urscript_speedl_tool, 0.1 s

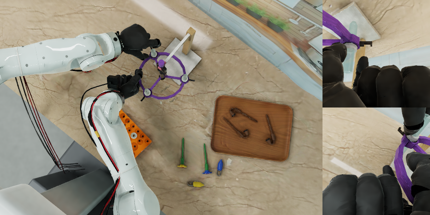R -78 1185 255, 59 5 80, 21 -97 -9, 30, tips -30 -114 188, -12 -157 200, -24 -119 109, -11 -114 98, 0 -120 88. L -34 1159 321, 35 90 -26, 61 -1 79, 26, tips -41 134 200, -32 162 194, -32 128 106, -16 126 95, -5 130 83. Camera 1292, 0 99 11, 100 0 0

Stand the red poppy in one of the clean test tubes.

speedl(in_tool([-0.003, 0.009, -0.083, 0.00, 0.00, 0.00]), a=5) # right
rq_move(168) # right
set_thumb([0.000, 0.000, 0.000]) # right
set_index([0.000, 0.000, 0.000]) # right
set_middle([0.000, 0.000, 0.000]) # right
set_ring([0.000, 0.000, 0.000]) # right
set_little([0.000, 0.000, 0.000]) # right
speedl(in_tool([0.003, -0.005, -0.069, 0.00, 0.00, 0.00]), a=5) # left
rq_move(177) # left
set_thumb([0.000, 0.000, 0.000]) # left
set_index([0.000, 0.000, 0.000]) # left
set_middle([0.000, 0.000, 0.000]) # left
set_ring([0.000, 0.000, 0.000]) # left
set_little([0.000, 0.000, 0.000]) # left
